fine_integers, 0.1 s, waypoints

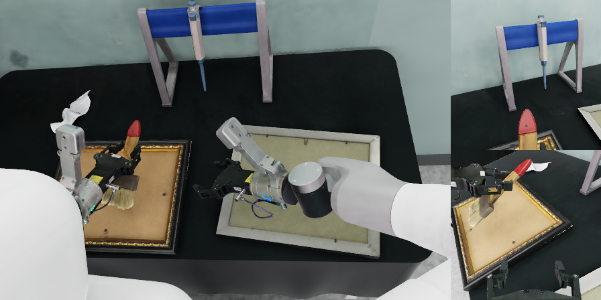R 385 -33 118, 32 82 -47, 86 -46 -21, 68. L 428 151 156, 90 -21 -39, -23 -97 -2, 36. Camera 11 -208 875, 50 17 -85, 9 -99 -14
38479,-3315,11805,-19806,-10241,-10081,6830,42841,15085,15617,25113,-3165,16671,3566

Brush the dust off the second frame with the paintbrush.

38475,-3311,11764,-19803,-10236,-10086,6896,40594,13901,15224,25417,-3290,15912,0
